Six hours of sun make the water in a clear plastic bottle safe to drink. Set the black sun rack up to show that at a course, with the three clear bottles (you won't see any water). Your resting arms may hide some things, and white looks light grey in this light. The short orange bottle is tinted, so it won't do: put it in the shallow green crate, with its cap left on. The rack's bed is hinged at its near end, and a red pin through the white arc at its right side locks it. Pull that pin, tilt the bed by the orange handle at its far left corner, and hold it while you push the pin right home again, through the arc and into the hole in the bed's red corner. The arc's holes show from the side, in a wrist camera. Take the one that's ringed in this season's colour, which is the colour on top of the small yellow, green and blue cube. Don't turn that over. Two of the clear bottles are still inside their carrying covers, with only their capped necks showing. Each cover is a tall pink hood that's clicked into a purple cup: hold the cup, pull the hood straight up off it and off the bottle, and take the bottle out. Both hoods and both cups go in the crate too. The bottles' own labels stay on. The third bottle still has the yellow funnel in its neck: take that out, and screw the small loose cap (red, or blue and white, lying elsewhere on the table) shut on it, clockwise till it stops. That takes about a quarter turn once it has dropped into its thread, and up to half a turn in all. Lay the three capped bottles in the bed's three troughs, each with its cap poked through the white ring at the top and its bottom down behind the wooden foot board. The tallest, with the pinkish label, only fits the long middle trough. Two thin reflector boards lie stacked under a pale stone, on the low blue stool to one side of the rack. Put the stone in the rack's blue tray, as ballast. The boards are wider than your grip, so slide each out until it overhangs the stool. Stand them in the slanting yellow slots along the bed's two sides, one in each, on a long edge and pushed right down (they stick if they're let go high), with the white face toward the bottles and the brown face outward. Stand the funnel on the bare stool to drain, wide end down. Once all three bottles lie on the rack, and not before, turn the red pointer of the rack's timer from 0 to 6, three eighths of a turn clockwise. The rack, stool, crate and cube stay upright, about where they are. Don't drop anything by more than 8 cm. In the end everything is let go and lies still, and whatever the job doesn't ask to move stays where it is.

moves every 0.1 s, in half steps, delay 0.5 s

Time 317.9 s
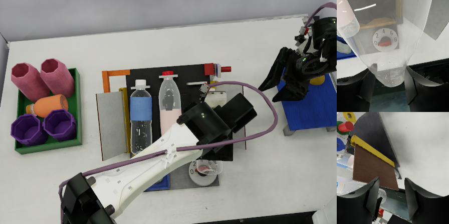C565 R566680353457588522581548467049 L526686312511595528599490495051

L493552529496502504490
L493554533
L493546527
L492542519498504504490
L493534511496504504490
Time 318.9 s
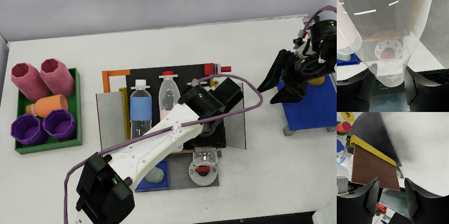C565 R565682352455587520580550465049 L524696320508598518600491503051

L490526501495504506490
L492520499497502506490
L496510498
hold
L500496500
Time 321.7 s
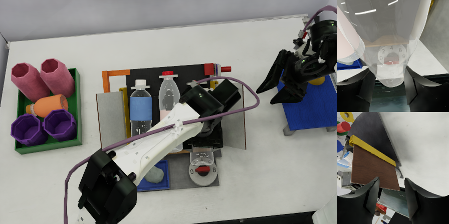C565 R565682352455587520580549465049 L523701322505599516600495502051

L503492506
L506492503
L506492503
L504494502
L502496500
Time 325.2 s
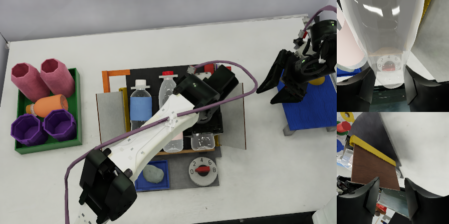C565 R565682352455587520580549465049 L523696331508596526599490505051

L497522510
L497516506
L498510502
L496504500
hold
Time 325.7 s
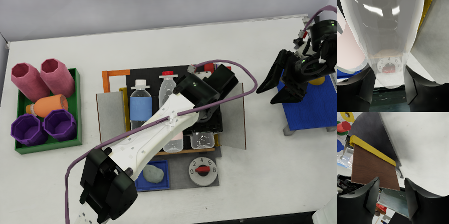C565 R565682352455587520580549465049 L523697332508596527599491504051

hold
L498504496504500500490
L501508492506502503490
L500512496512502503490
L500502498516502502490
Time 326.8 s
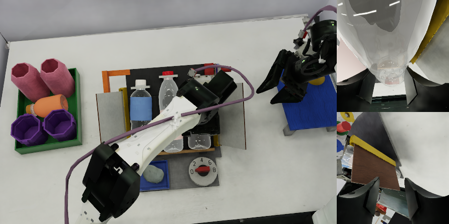C565 R565682352455587520580549465049 L522705335503595530600495503051

L503486510518498500490
L503486508516498500490
L505486509514500499490
L505486509512500499490
L505486507512500499490
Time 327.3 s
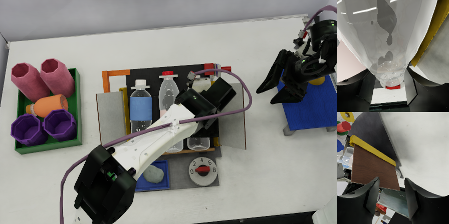C565 R565682352455587520580549465049 L522705335504593538600494502051

L503486506510500499490
L503488506508498499490
L503488506506500499490
L503488506
L503490506
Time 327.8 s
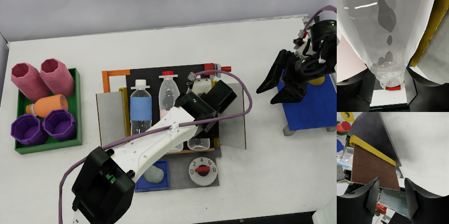C565 R565682352455587520580549465049 L522705335504592540600495502051

L504490504
L502492502
L502494498
L502496496
L500496496
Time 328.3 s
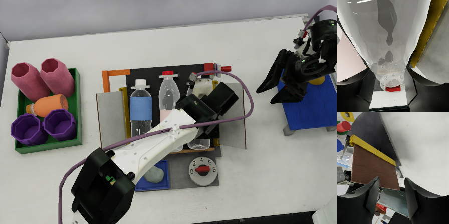C565 R565682352455587520580549465049 L522705335503590543600496502051

L500496496
L500496496
L500498496
L501498494
L500498496
L498498496
L500498496
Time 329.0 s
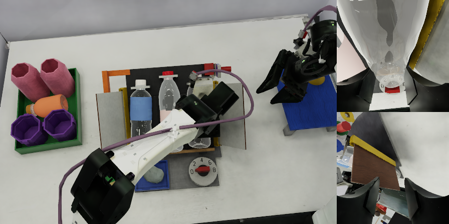C565 R565682352455587520580549465049 L522704336504589545600495502051

L500498496
L500498496
L498500496
L499500494
L499502494
L498502496
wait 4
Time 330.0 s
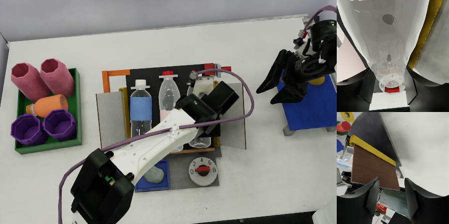C565 R565682352455587520580549465049 L522704336504589545600495502051

hold
L500500500500498500514
L498502500500498500514
L498502500500498500513
hold
hold
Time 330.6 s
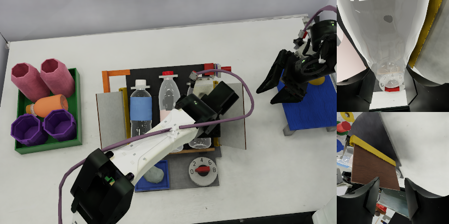C565 R565682352455587520580549465049 L522704336504590544600495501051

hold
hold
hold
hold
R503494486504492498500
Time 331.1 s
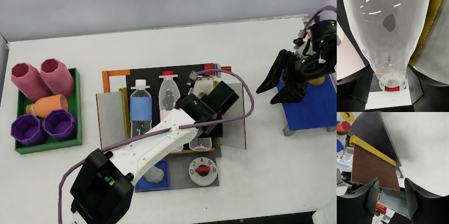C565 R565682352455587520580549465049 L522704336504590544600495501063

R505486472509484495500
R503478452515466491500 L499484492
R500468436523454488500 L498464484500498498500
R490466419532438485485 L497438470
R479470405534426481485 L498416460
R455476405538416482488 L492404455
R442482412542410482500 L487402452
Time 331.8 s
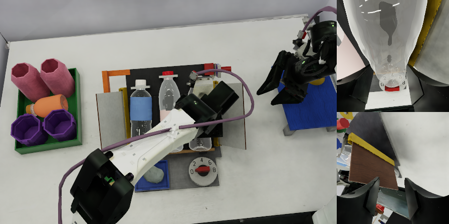C565 R566681350455587520582549471049 L522703336504590544600494502063

R434494417542410484500 L450412455498504504500
R430500419540410486500 L415422461495506508500
R427508426539410488500 L380426474497508508524
R426514436541410490500 L355432482499510508524
R427530449543412492500 L342442488503510508518
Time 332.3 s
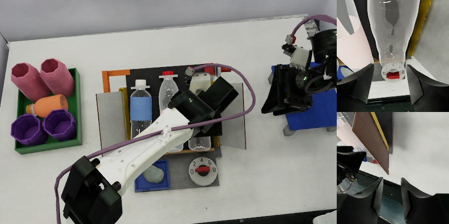C565 R561674334454586520588543519034 L520690331506589545600492503063

R426540456543412494500 L348446493508514505500
R425564470543412496500 L350454491510516505500
R424580480543412496500 L352458493512518505500
R430604497540416498500 L354462496516518506500
R435618508540420498500 L356464498518518506500
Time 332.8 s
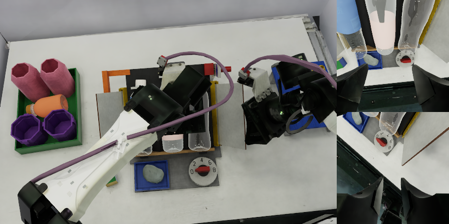C565 R548675317450586511567530568034 L502673328506588548599491504086

R444612523532438501500 L358466498521518508500
R449604527526454503500 L357466500525518509500
R455572530521470506500 L361470498527518511500
R459552526518482506500 L367470501529518513500
R464534521512488505500 L391474505527518513500
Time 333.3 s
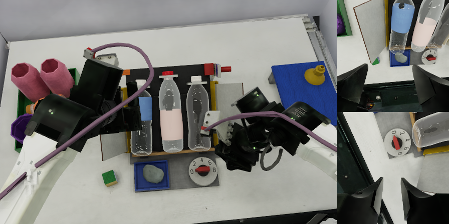C565 R536689306451587499521513597034 L467660325505583555599491505086

R468528515508494505500 L412480511525520513500
R479524510 L444488519519522512500
R485520505 L461492524515520510500
R488516503 L479496528511520507500
R488514501 L485498527510516505500
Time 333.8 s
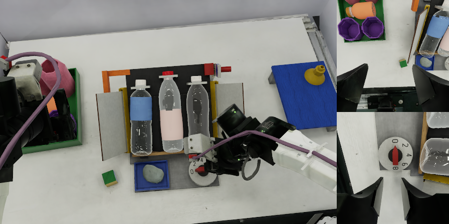C565 R530705308451587497496502600034 L431651318496572569599495511086

R490514501 L493502527506514503500
R490514501 L499502526504514500500
R492514499 L503504528504512500500
R496510500 L501504528504512500500
R498504500 L501504528504510500500
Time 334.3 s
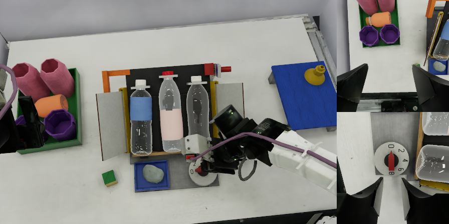C565 R529706309449586498495499600034 L421648317495566575600499508086

L501504526502510500500
L500506524502508500500
L500508518
L501504512
L502502504
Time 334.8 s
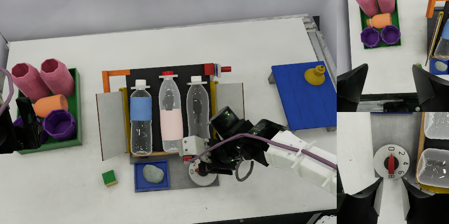C565 R528708309450587497494500600034 L421648317496565576600500506086

hold
hold
hold
hold
hold
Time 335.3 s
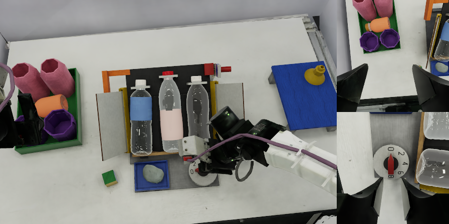C565 R528708309450586498494499600034 L420648320499564577600500502086

R498504498
R496508498
R494512497
R492516497500500498500
R492518499
R490516501
R490516503
R490516503
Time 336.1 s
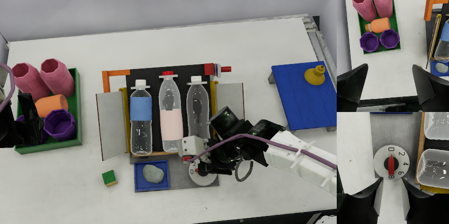C565 R527708309450587497494500600034 L420648320499564577600500502086

R490516503
R490516503
R488514503
R488514503
R488514503
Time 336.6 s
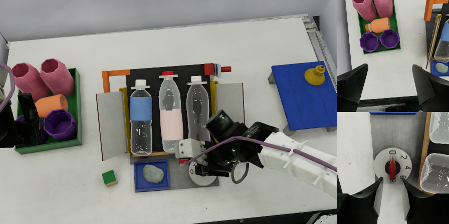C565 R526712308451587497494500600034 L420648320499564577600500502086

R490514503
R494510503
R496506504
R498502504
hold
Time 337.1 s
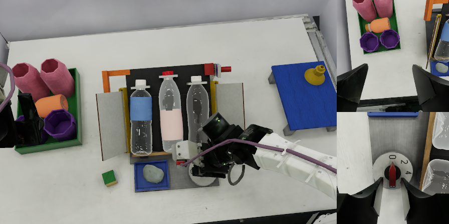C565 R524715308451587497494500600034 L420648320499564577600500502086

hold
R498500502500500502466
R500500502500500502466
R500500500500500500478
R500500502500498500489
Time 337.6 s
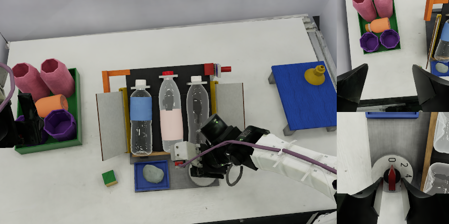C565 R524716308451587497494500600034 L420648320499564577600500502086

R500500502500498500489
R500500502500498500489
hold
hold
hold
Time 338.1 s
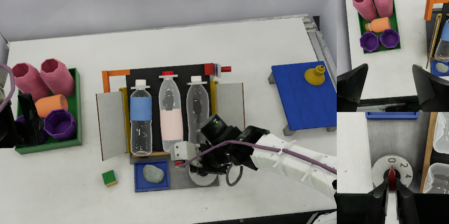C565 R523716308451587497494500600012 L420649320499564576600500502086

hold
R500498502500508502490
R498496504502518502490
R498496504502538502490
R499496506500554502490
R499498506500568502490
R499498506500574502490
R499498506500580502490
R501498506500580502490
R501498506500582502490
R501498506500582502490
R501498506500582502490
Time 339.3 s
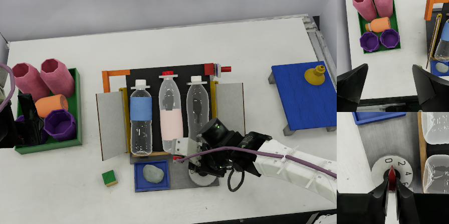C565 R523716309451587508517500599012 L420649320499564576600500502086

R501498506500582502490
R501498506500582502490
R502498504500582502490
R502498504500582500490
R502498504500582500490
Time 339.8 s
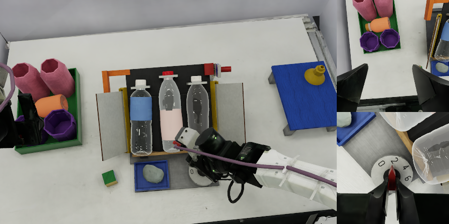C565 R523716309461587529558499581012 L420649320499564576600500502086

R502498504500582500490
R502498502500580500490
R504498502500580500490
R504500502502578500490
R504498502502578500490
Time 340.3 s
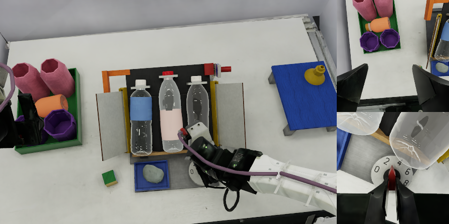C565 R524716310480587545590499543012 L420649320499564576600500502086

R504498500502578500490
R504500500502578500490
R504498500502578500490
R504500498502574500490
R502500496500570500490
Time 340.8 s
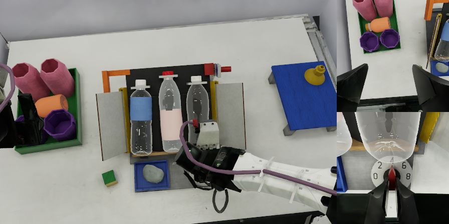C565 R524716310502587549600499498012 L420649320499564576600500502086

R502500498502558500490
R502500498502546498490
R502500500502532498490
R502500500502524498490
R500500500502516498490
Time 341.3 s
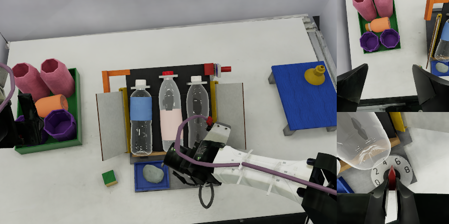C565 R525716310522587544591498459012 L420649320499564576600500502086

R500500500502510498490
R500500500502506498490
R500500500502506498490
R500500500502506498490
R500500500502504498514
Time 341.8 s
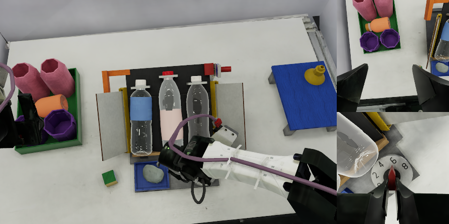C565 R525716310531587538579499439012 L420649320499564576600500502086

R500500500500504498511
R500500500500502498510
R502496498
R502496498
R502496498
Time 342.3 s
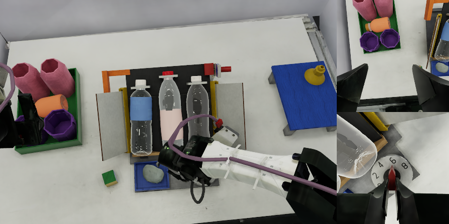C565 R525716310532587538577499437012 L420649320499564576600500502086

R497478490
R490460483
R483440472
R483424468
R498408476500494498500
R516398485500490496500
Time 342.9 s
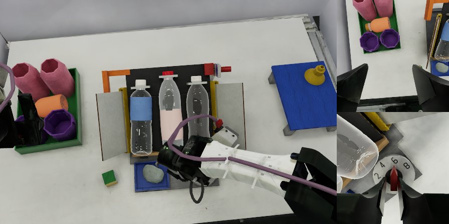C565 R524716311532587538576501436022 L420649320499564576600500502086

R562390506499482492540
R592374527499474494540
R616358550502462500540
R630356567504456502526
R646370569506448499522
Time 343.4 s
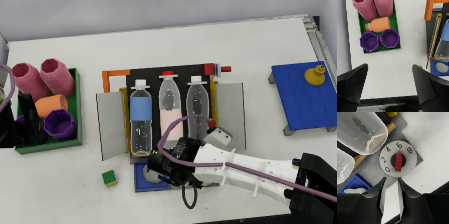C565 R519708307530587539578501437022 L420649320499564576600500502086

R648386565509440495510
R653400561511436491500
R647404563517432494500
R643400562525428492500
R639394562533426491500
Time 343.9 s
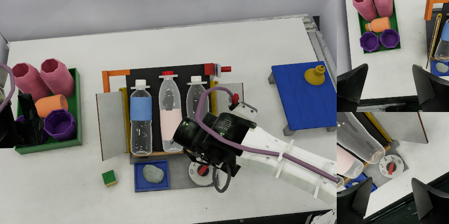C565 R535683316520587545586506449086 L420649320499564576600500502086

R631400557540424486500
R623400556544422484500
R600406550548426483500
R580408546548432483500
R551420537546442484500
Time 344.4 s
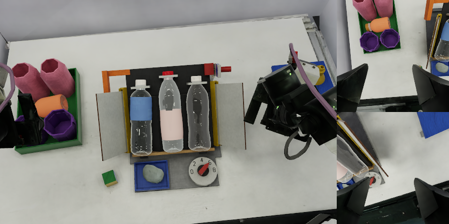C565 R563667328509584553595509469086 L420649320499564576600500502086

R531426531542450486500
R518436524537462488500
R512440519533470489500
R506444517529478491500
R503446514527484493500
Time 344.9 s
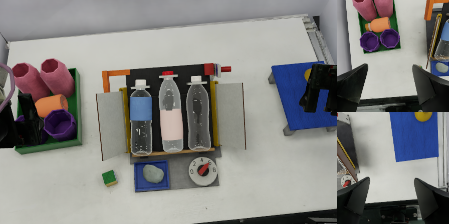C565 R591657336495576565600506500086 L420649320499564576600500502086

R503450514525488494500
R503452512525492494500
R505454513523492494500
R505454513523494494500
R503458510520494496500
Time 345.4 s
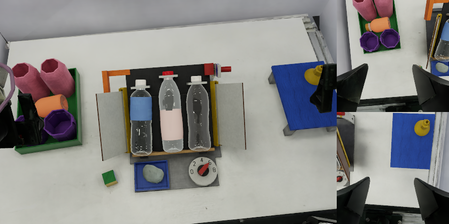C565 R593655337488572568599504514086 L420649320499564576600500502086

R501466506516496498500
R500480502510498499500
R500494500
hold
R500508500
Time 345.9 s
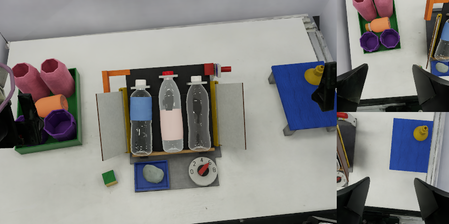C565 R593652338486569571598502517086 L420649320499564576600500502086

R500508500
R500508498
R500508498
R500508498
R500508498
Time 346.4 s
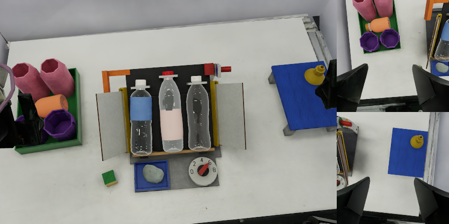C565 R593648339486564576598499519086 L420649320499564576600500502086

R500508500
R500508498
R500508498
R500508498
R500508500
R500508500
R500508500
R502508498
R502506498
R502506500
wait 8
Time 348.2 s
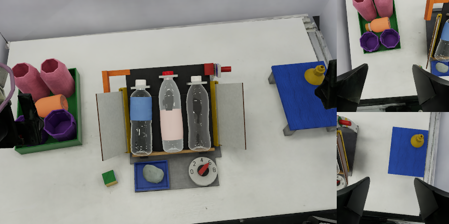C565 R594649339486564575598500519086 L420649320499564576600500502086

done
